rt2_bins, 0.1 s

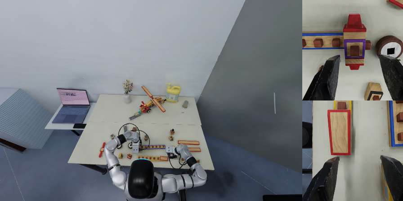R 217 -177 63, -1 50 -87, 100 0 -1, 51. L 278 89 79, -2 0 -100, -5 100 0, 50. Camera -57 -44 1066, 65 2 -76, 3 -100 -1

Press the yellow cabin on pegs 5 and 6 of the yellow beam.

0 134 123 129 128 129 130 95 128 128 128 128 128 128 106
